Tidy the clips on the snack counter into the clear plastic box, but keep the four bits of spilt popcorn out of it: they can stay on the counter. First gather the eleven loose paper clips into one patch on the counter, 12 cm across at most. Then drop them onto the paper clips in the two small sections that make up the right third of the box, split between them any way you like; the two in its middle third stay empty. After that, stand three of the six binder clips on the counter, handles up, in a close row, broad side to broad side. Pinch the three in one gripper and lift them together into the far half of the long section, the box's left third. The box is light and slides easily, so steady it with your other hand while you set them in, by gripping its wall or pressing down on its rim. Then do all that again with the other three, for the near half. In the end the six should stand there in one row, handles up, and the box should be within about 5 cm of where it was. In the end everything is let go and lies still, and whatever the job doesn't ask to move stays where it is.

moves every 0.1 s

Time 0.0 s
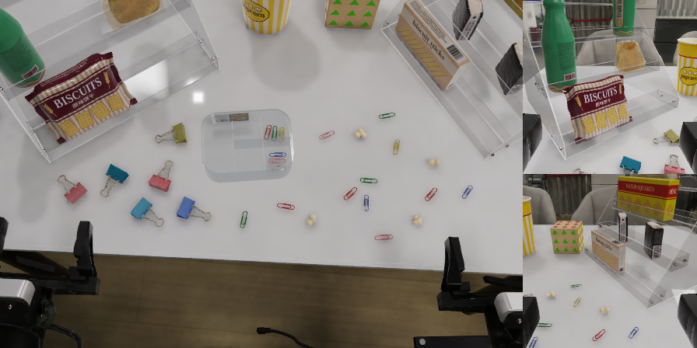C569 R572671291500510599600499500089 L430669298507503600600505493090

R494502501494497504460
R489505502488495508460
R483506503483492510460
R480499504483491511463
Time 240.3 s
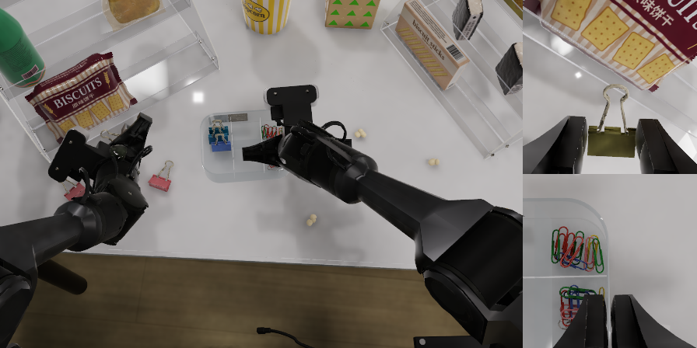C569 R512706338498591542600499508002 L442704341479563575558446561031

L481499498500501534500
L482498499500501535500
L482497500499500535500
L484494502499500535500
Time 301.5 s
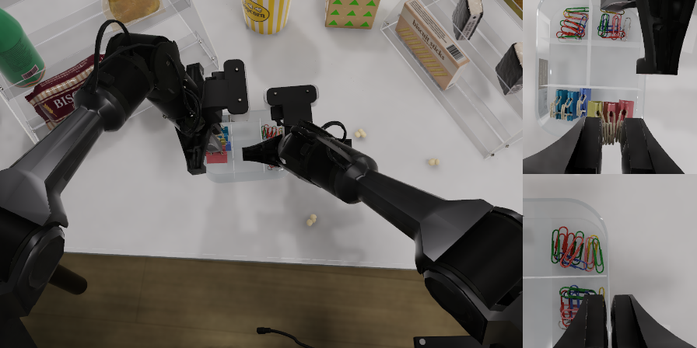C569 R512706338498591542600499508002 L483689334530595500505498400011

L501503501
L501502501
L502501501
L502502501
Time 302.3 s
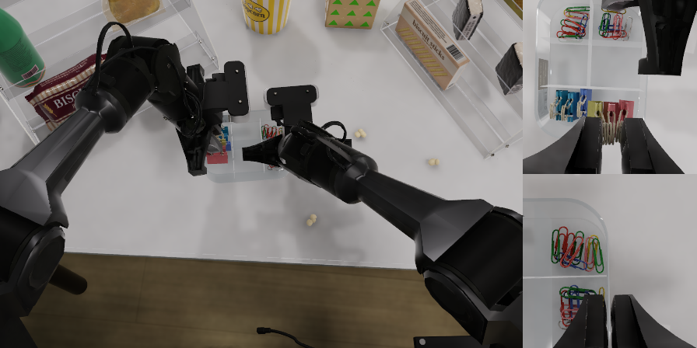C569 R512706338498591542600499508002 L483689335530595501506499400011

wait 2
L501506500
L501513499
L502519499
L502521499
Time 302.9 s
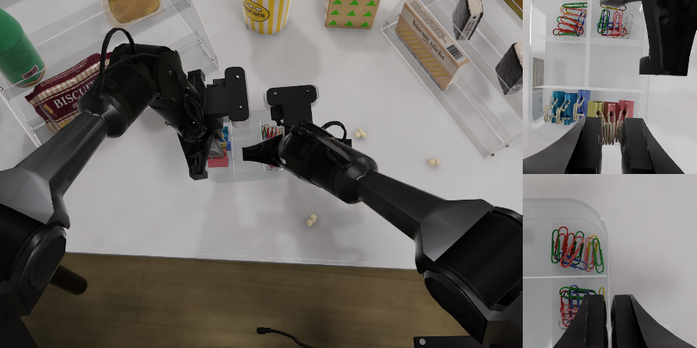C569 R512706338498591542600499508002 L483692334530595501506499400011

L502515500
L501512500
L501510500
L501511499
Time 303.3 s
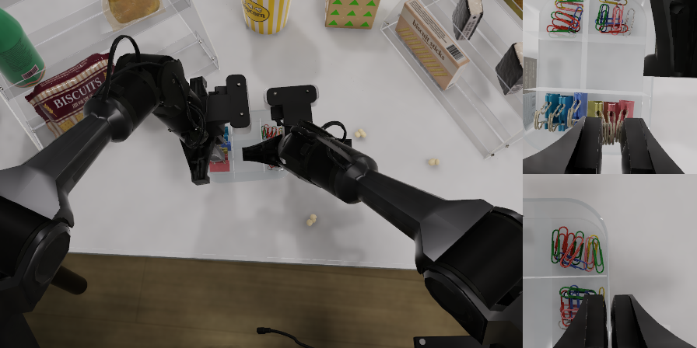C569 R512706338498591542600499508002 L484697334530595501506499400011

L502511499
L502510499
L502510500
L501508500
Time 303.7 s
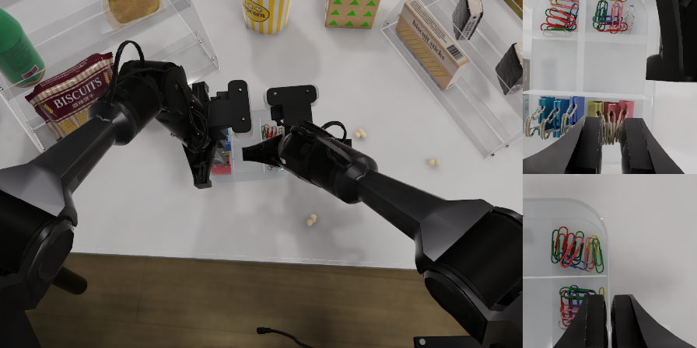C569 R512706338498591542600499508002 L484700334530595501506499400011

L501505500
L500503499
hold
hold
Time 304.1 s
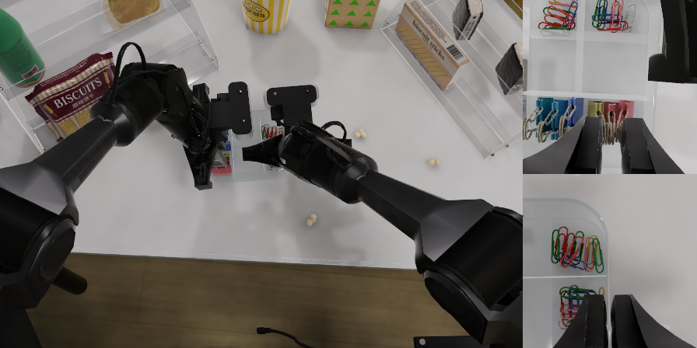C569 R512706338498591542600499508002 L484701334530595501506499400011

hold
hold
L500501500500499500514
L500501500500499500514
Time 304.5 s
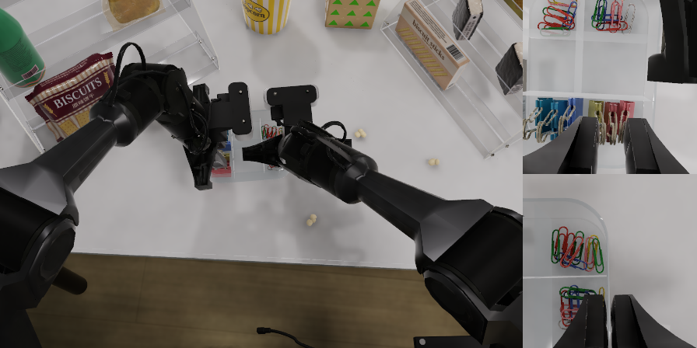C569 R512706338498591542600499508002 L484701334531595501506499400019

L500500500500500500509
hold
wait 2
L499493499501499499500
L497486499502499498500
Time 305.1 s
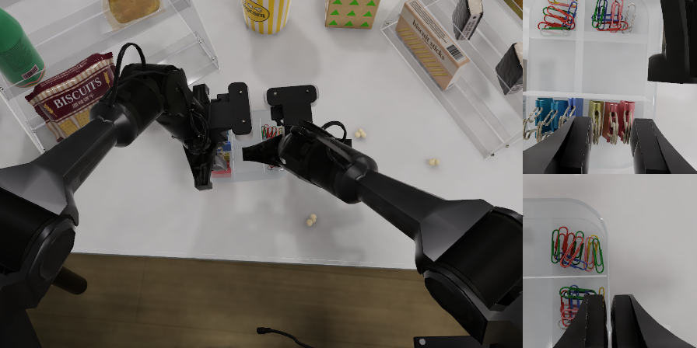C569 R512706338498591542600499508002 L484701334531595501506499400023

L490478494503500499521
L483472491503500499521
L479475488501500500512
L478483488
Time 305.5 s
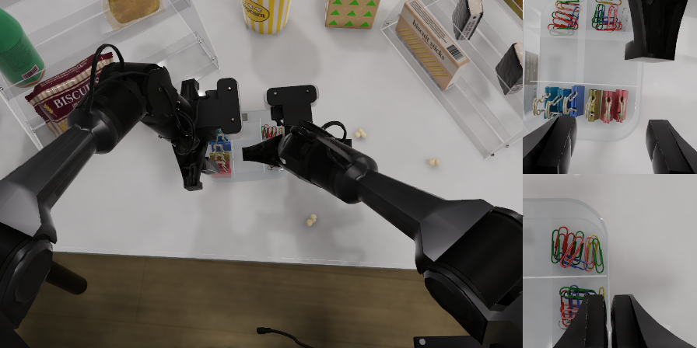C569 R512706338498591542600499508002 L481693332533594505506503400044

L480489489
L483493491498500502500
L486494494
L488496494
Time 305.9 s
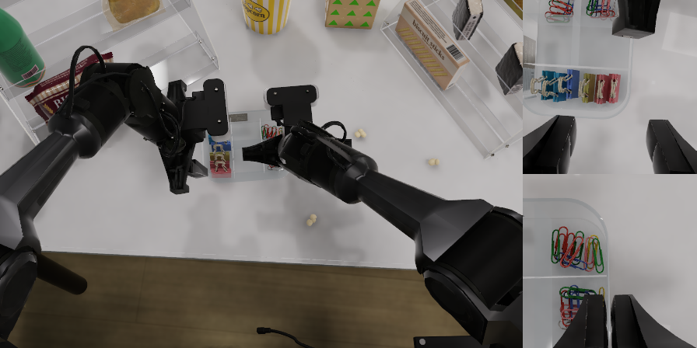C569 R512706338498591542600499508002 L477691329533594504506502400045

L487497494498500502500
L486498494497501502500
L486498494497501502500
L487498494497501502500
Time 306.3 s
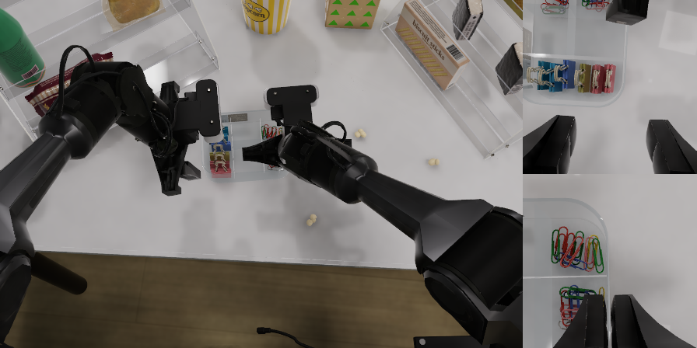C569 R512706338498591542600499508002 L475690328532595503506501400045

L490499496
L492500497
L494501497
L494501498
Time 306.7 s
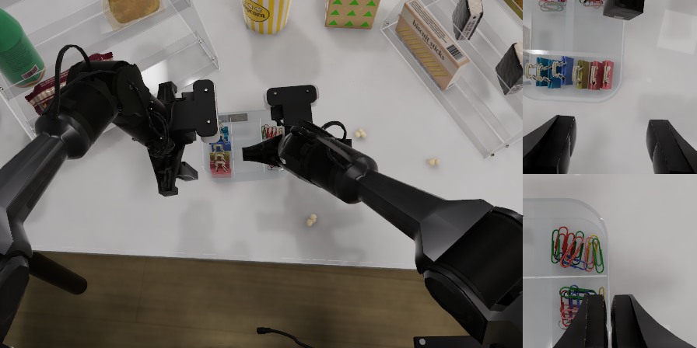C569 R512706338498591542600499508002 L474689328532595502506500400045

L494501498
L495501498
L496500499
L498500499
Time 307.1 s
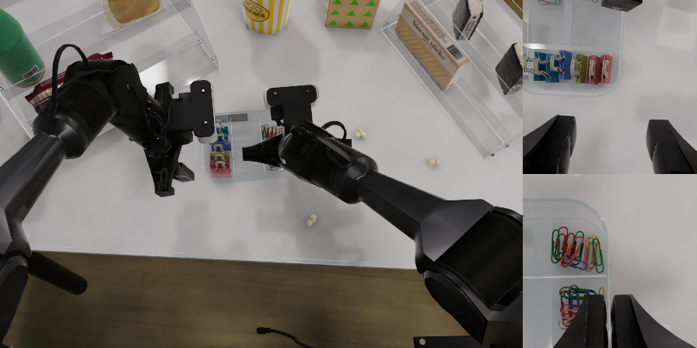C569 R512706338498591542600499508002 L473689327531595501506499400045

hold
hold
hold
R500500500500500500516
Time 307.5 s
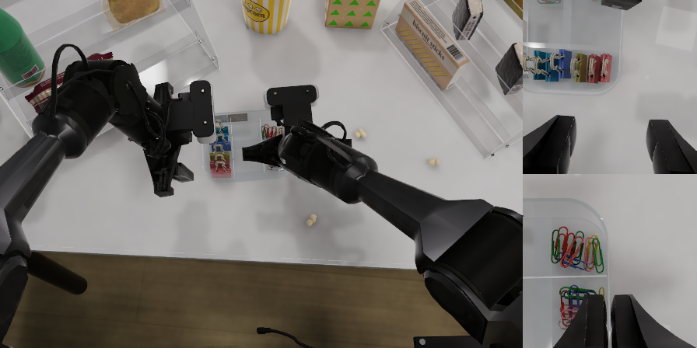C569 R512706338498591542600499508005 L473689327531595501506499400045

R500500500500500500516
R500500500500500500509
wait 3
R501492499
R502485499
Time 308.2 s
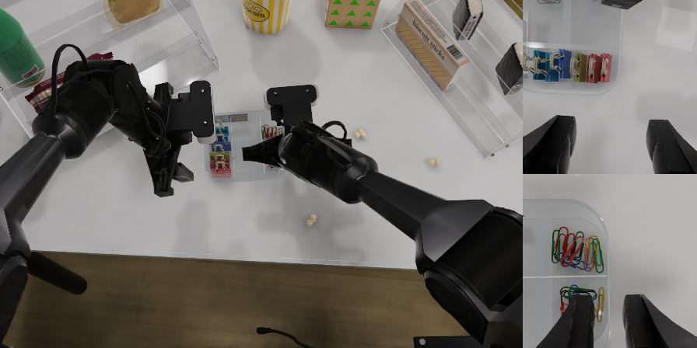C569 R512706337498591542600499508017 L473689327531595501506499400045

R510475497500500500522
R518468495500500500522
R522473492500500500512
R525483492
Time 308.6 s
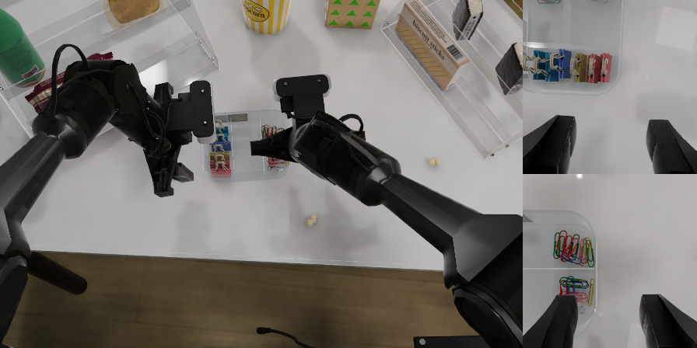C569 R516696336497590543600499509038 L473689327531595501506499400045

R523493492
R520497494
R516498496
R513499497
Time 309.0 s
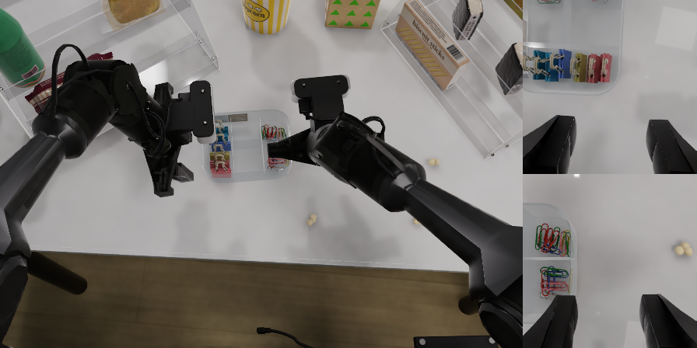C569 R521693334497590543600499509039 L473689327531595501506499400045

R511501497
R511501496
R511502496
R510502497
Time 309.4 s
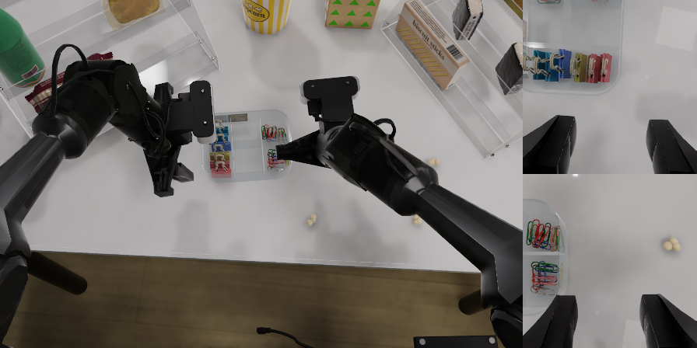C569 R524692332497590543600498509039 L473689327531595501506499400045

R507502499
R504503500
R503504500
R502504500
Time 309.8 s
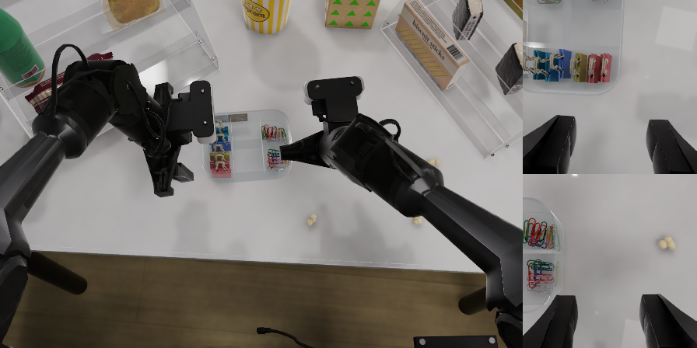C569 R525692332497590543600498509039 L473689327531595501506499400045

R502504500
R501503500
R500503500
R500502500
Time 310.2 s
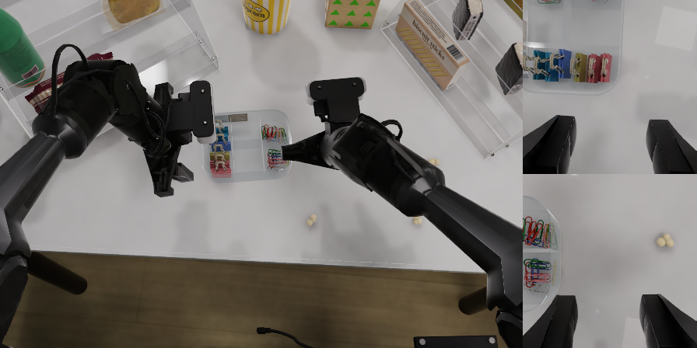C569 R525692332498591542600499508039 L473689327531595501506499400045

R499502501
hold
hold
hold
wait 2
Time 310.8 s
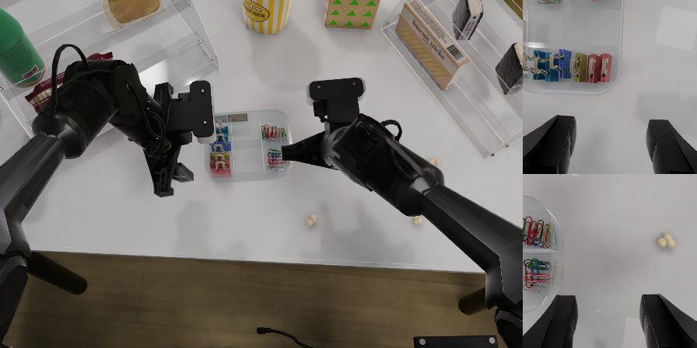C569 R525693332497591542600499509039 L473689327531595501506499400045

hold
hold
hold
hold
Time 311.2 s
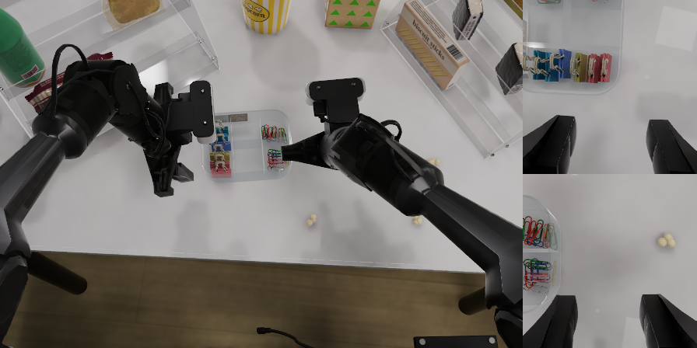C569 R525693332498591542600499509039 L473689327531595501506499400045

hold
hold
hold
hold
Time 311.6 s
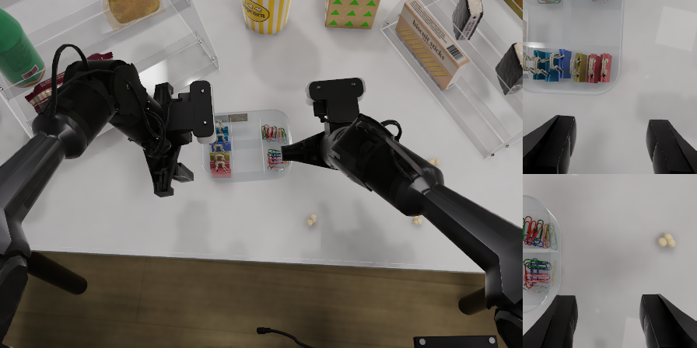C569 R525693332498591542600499509039 L473689327531595501506499400045

done
